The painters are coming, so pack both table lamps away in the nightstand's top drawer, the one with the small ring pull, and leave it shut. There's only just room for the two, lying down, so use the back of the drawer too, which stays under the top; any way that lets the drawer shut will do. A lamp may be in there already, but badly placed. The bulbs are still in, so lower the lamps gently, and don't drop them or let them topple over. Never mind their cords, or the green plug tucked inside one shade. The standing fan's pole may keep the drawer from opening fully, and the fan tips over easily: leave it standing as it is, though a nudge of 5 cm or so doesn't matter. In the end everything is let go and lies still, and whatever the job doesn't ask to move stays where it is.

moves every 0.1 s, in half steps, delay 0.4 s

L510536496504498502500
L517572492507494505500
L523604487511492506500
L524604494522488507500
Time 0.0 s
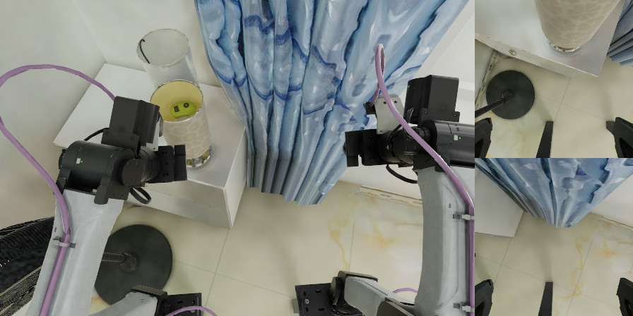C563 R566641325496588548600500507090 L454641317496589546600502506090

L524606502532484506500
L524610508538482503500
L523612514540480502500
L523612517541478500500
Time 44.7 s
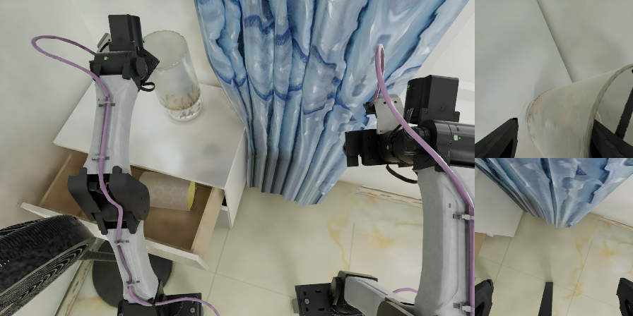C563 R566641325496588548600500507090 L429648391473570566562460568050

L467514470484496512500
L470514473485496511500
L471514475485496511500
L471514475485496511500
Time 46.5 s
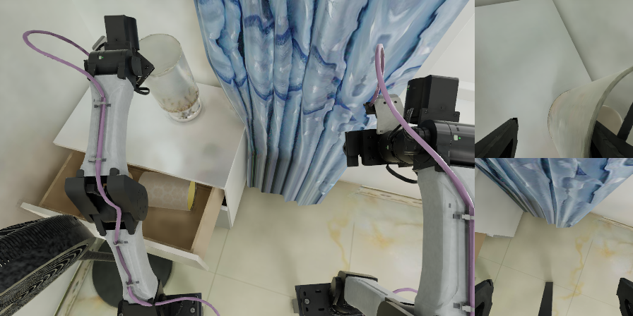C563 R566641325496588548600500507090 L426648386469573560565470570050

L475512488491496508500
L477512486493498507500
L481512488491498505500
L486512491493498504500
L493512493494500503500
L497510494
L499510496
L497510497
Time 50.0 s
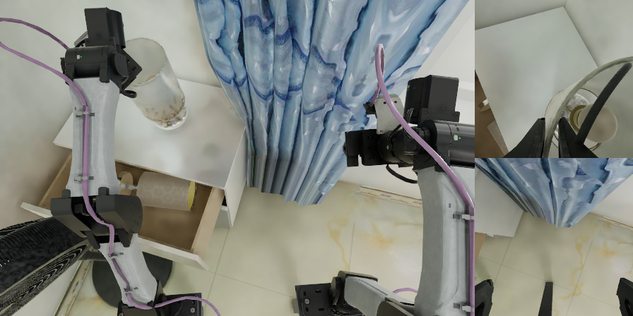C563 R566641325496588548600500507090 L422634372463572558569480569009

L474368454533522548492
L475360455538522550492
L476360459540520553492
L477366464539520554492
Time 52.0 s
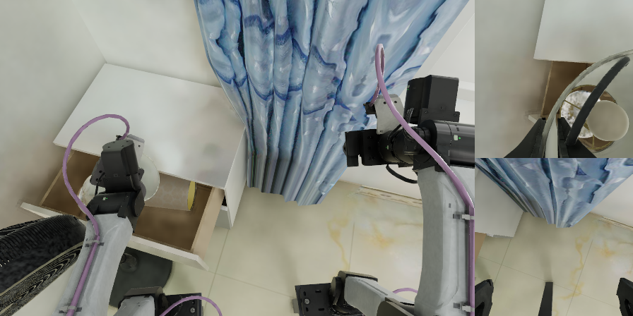C563 R566641325496588548600500507090 L415667330442554561568574499008

L493372528550496513493
L493378525549496512493
L495380524546496512493
L495380524546496512493
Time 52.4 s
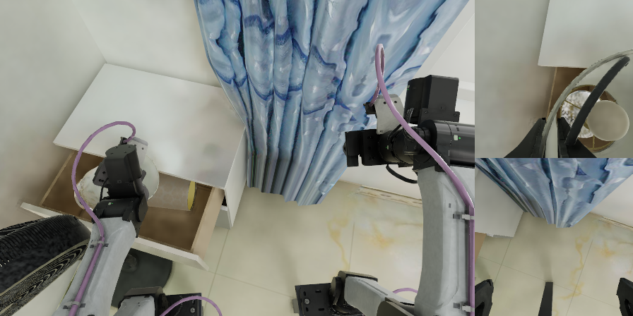C563 R566641325496588548600500507090 L414666332442549565565576500008

L495380524548496510493
L496380525548496510493
L496398525547500516493
L498418524547502522493
L498442524544504524493
L497454527540506526493
L496458537541508527493
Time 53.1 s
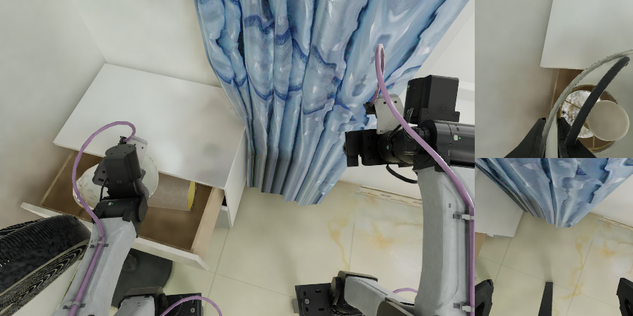C563 R566641325496588548600500507090 L414667332441548565564577501008

L495466545544512527493
L491472549543514526493
L489474553544516524493
L483470562544512522493
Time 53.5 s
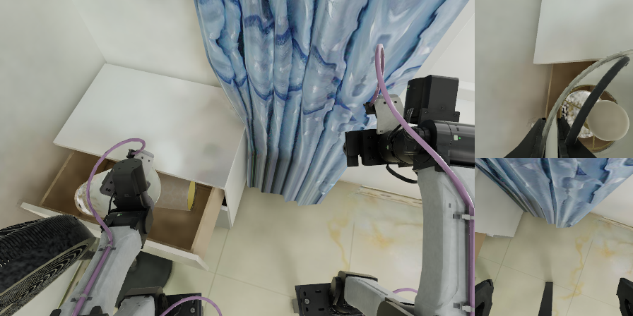C563 R566641325496588548600500507090 L415677329441548565560580495008

L480470564543510523493
L476472566540502523493
L472476564539496524493
L476476557537496520493
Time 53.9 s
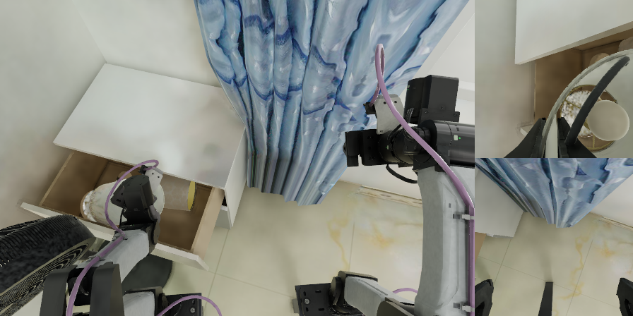C563 R566641325496588548600500507090 L415695328444549567555582485008

L481472550538496517493
L483464546538496514493
L483462543536496513493
L484462542534496510493
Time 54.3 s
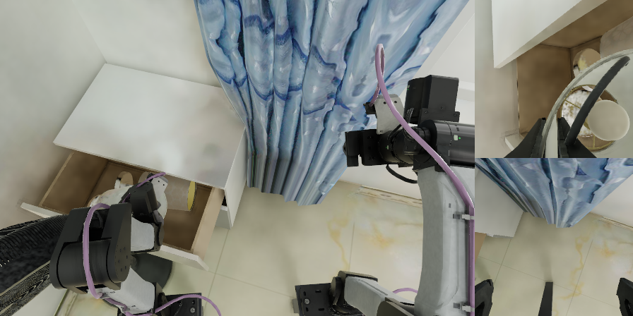C563 R566641325496588548600500507090 L414710329445551566552583478008

L490470539529498505493
L496476537527500503493
L499482534523502501493
L501480534521502499493
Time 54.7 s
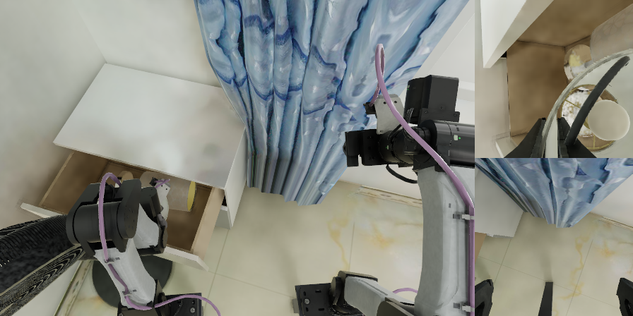C563 R566641325496588548600500507090 L413717329443549566549585480008

L504478534521504497493
L506476533521504497493
L507474531520506495493
L507474531520506495493
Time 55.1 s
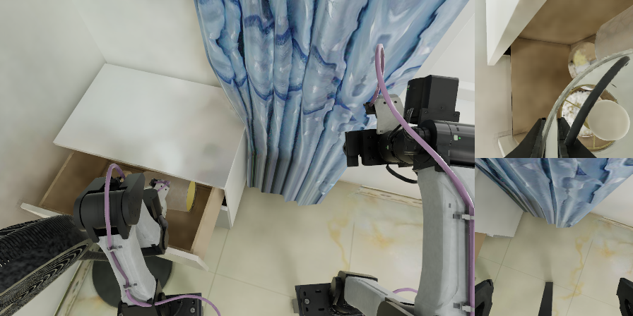C563 R566641325496588548600500507090 L412719330441546566547586482008

L507474531520506495493
L507474531519506497493
L507474531520506495493
L507474531520506495493
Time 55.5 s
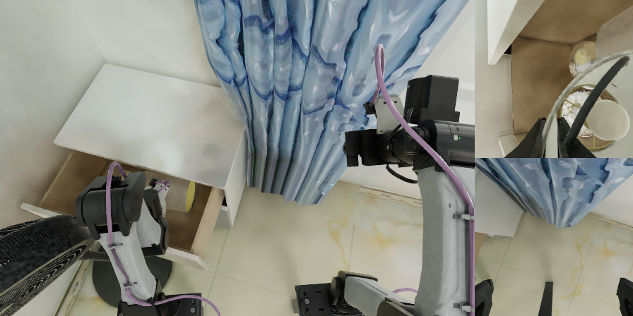C563 R566641325496588548600500507090 L412719330440545566547587483008

L507474531520506495493
L507474531520506495493
L507474531520506495493
L507474531519504497493
L506474530519504497493
L507476529517504498493
L509476527516506496493
L509476527516506496493
L507476526516506496493
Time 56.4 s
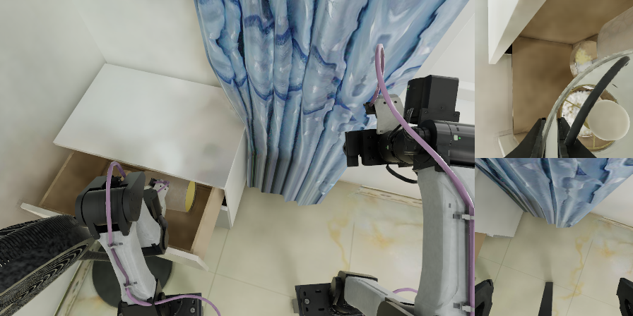C563 R566641325496588548600500507090 L411719330440545566547587484008

L510476526516506496493
L510476526514506498493
L510476526514506498493
L509476524514506498493
L509476524514506498493
L510476526514506498493
L510476526514506498493
L512486513510504493540
L515496502505504487540
L517504489501502486540
L519510477494500484519
L520520471489496485512
L518530467485492487500
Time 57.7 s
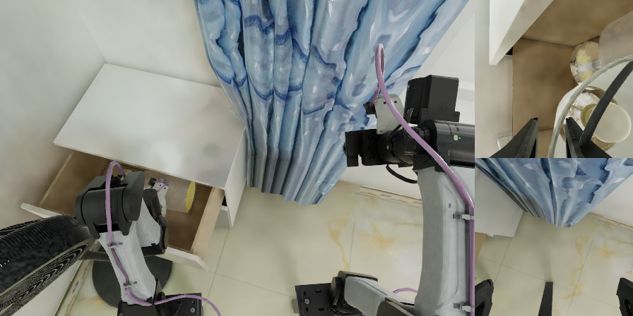C563 R566641325496588548600500507090 L411719331441545567549586485033

L520542465481484491500
L520552460476476495500
L518558464475472496500
L518566464476470498500
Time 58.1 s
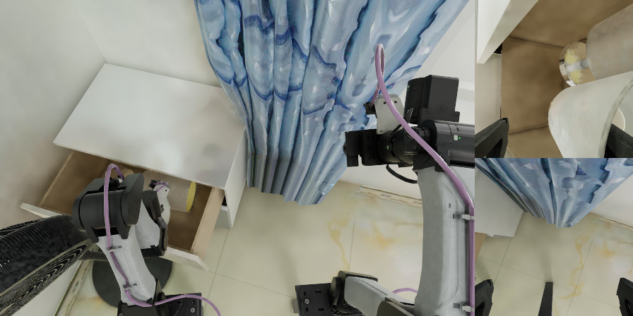C563 R566641325496588548600500507090 L414721328445551566556581483065

L514572460476472498500
L512574454476474498500
L505566455479478498500
L503560459480478499500
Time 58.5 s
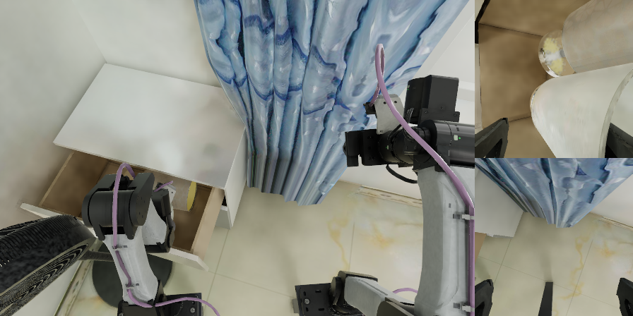C563 R566641325496588548600500507090 L418728326443558558560578481065

L503552465482480501500
L504546469483482502500
L504540469484484501500
L506538462482486501500
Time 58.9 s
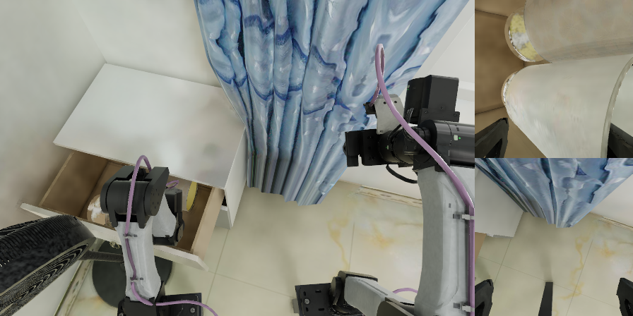C563 R566641325496588548600500507090 L422740323442567546566572479065

L519528453478488496500
L530518447475490490500
L541498441472492482500
L545474442473494473500
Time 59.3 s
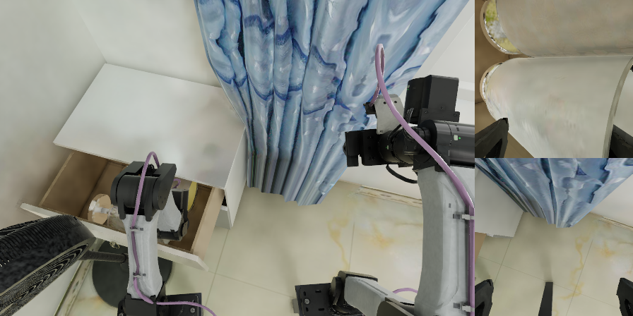C563 R566641325496588548600500507090 L424746323442570540570569481065

L542446454477496472500
L536434453477498475500
L521432448477500483500
L509432442474502489500
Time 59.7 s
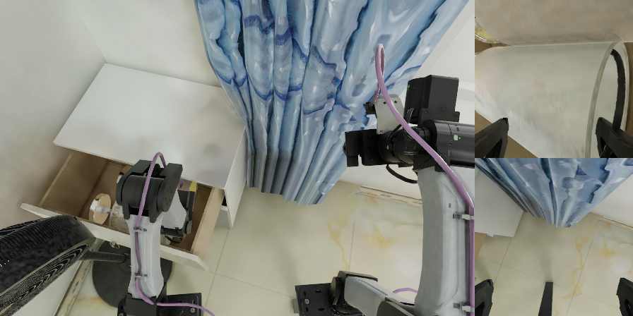C563 R566641325496588548600500507090 L429747319447578533576561479065

L501460439473502497500
L498486442473502500500
L495508445474502502500
L495510453479502503500
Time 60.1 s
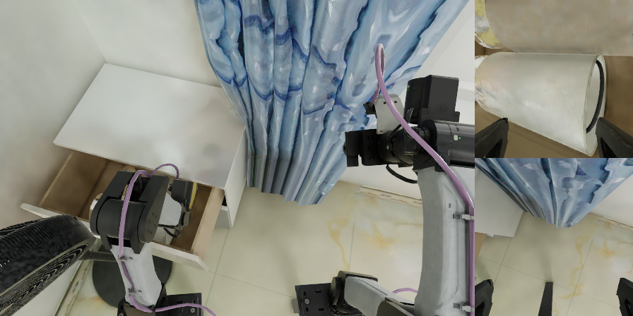C563 R566641325496588548600500507090 L433735321456583534583552481065

L496506463484500504500
L496504466484500504500
L496504466484500504500
L494504467486500502500
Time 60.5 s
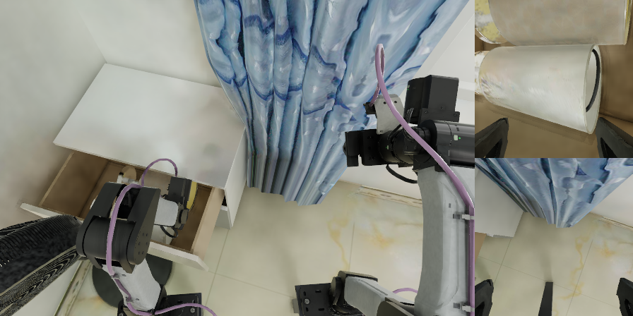C563 R566641325496588548600500507090 L434731318458585531584550478065

L496502469487500504500
L496502472489500502500
L496502472489500502500
L496502472487500504500
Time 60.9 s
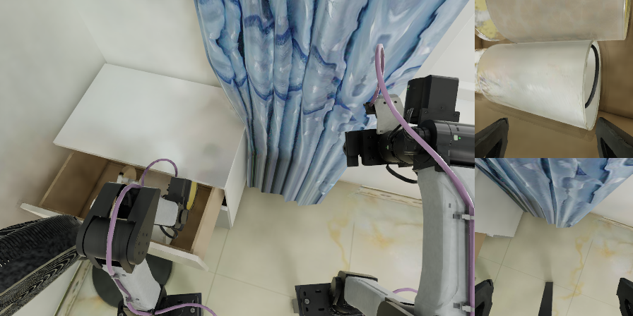C563 R566641325496588548600500507090 L434731317458586529584549477065

L496502472487500504500
L496502472487500504500
L496502472489500502500
L496502472489500502500
L495500474490500504500
L497500476491500502500
L495500477491500502500
L497500479491500502500
L497500479491500502500
L497500479491500502500
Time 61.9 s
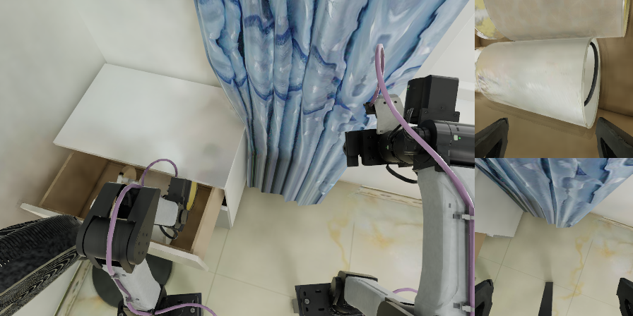C563 R566641325496588548600500507090 L434731316458586528584549476065

L497500479491500502500
L497500479491500502500
L497500481494500503500
L498498489
L497496494
L499496499
L499496501
hold
